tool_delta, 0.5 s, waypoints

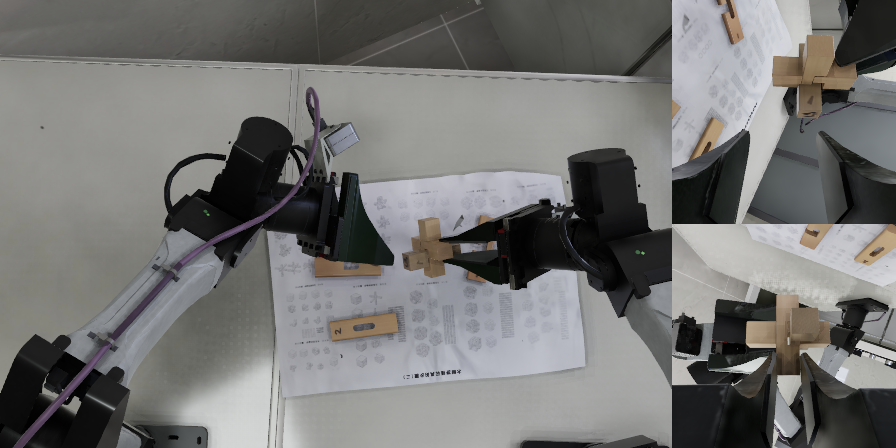R 141 858 117, -70 70 13, 14 33 -93, 19. L 47 880 116, 92 38 -7, 35 -91 -23, 54. Camera 1028, 0 99 17, 100 0 0

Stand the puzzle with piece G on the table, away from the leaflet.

R500500500500500500481 L500522514496498503500
